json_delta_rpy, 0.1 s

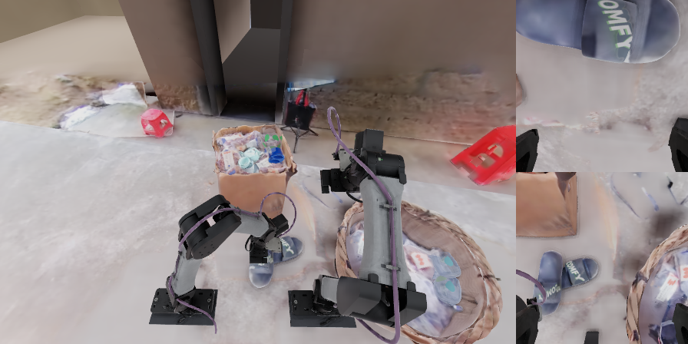R 278 -271 590, 49 0 -87, 2 -100 1, 90. L 201 -6 247, 11 15 -98, -99 -4 -12, 90. Camera -125 -25 1107, 66 1 -75, 1 -100 -1

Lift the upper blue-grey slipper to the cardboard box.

{"left": {"position": {"x": -2.6, "y": -11.4, "z": -18.4}, "rotation": {"roll": 1.2, "pitch": 0.4, "yaw": -1.9}}}
